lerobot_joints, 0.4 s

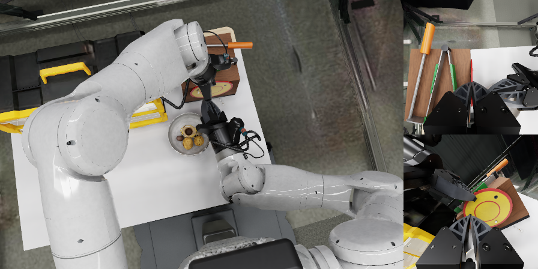R joints -76 -53 15 -109 59 -44 -50, 414 -36 139, 98 14 -17, -1 -73 -68, 0. L joints 158 93 -125 -70 -91 20 -38, 462 -64 164, 0 -28 -96, -100 3 0, 3. Camera 155 31 1025, 19 -4 -98, -21 -98 0
{"right_j1.pos": -75.5, "right_j2.pos": -52.7, "right_j3.pos": 15.4, "right_j4.pos": -109.1, "right_j5.pos": 59.1, "right_j6.pos": -43.5, "right_j7.pos": -50.2, "right_grip.pos": 0, "left_j1.pos": 158.0, "left_j2.pos": 93.3, "left_j3.pos": -124.8, "left_j4.pos": -70.4, "left_j5.pos": -91.1, "left_j6.pos": 20.1, "left_j7.pos": -38.0, "left_grip.pos": 4}

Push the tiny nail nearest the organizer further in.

{"right_j1.pos": -78.0, "right_j2.pos": -55.8, "right_j3.pos": 17.4, "right_j4.pos": -107.6, "right_j5.pos": 55.4, "right_j6.pos": -42.0, "right_j7.pos": -51.9, "right_grip.pos": 0, "left_j1.pos": 158.0, "left_j2.pos": 93.3, "left_j3.pos": -124.8, "left_j4.pos": -70.4, "left_j5.pos": -91.1, "left_j6.pos": 20.1, "left_j7.pos": -38.0, "left_grip.pos": 0}
